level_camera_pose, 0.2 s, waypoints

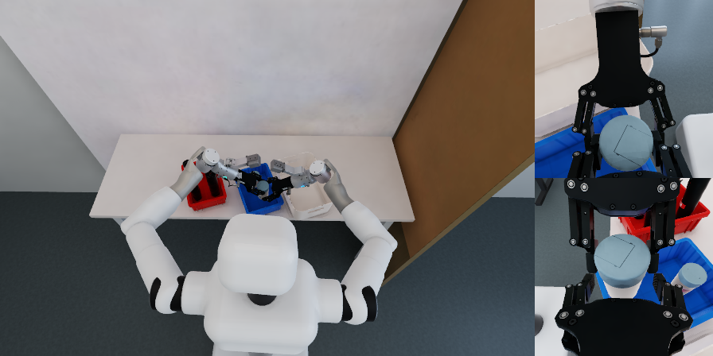R -13 1063 655, -82 57 4, 4 0 100, 72. L -24 1032 654, 76 65 -3, -4 -1 -100, 48. Camera 1236, 0 83 56, 100 0 0
R497766414418557504504500600072 L494758413576565497496499400048

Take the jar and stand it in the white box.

R496766414418557503503499600032 L494758414576565497496499400034
